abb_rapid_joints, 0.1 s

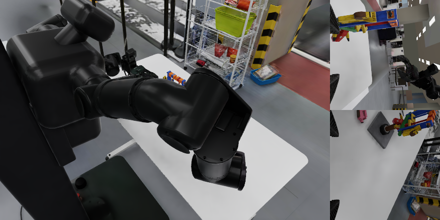R joints 4 -122 54 -125 -73 -35 10, 353 -322 214, 59 56 -58, 68 -73 -1, 94. L joints -19 45 -39 -75 42 -29 -71, 391 117 157, 2 -100 -9, -99 -1 -10, 64. Camera -163 -689 924, 45 57 -69, 79 -61 1
T_ROB_R: MoveAbsJ [3.9,-121.8,53.9,-125.2,-73.4,-34.6,9.6], vmax, fine, tool0;
T_ROB_R: g_MoveTo 93.6;
T_ROB_L: MoveAbsJ [-18.7,45.5,-38.6,-74.7,42.2,-29.0,-71.1], vmax, fine, tool0;
T_ROB_L: g_MoveTo 64.3;

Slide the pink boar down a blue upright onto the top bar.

T_ROB_R: MoveAbsJ [3.7,-122.2,54.1,-124.6,-73.8,-34.9,10.3], vmax, fine, tool0;
T_ROB_L: MoveAbsJ [-17.5,58.1,-42.0,-100.6,29.2,-15.0,-58.1], vmax, fine, tool0;
T_ROB_L: g_MoveTo 73.3;
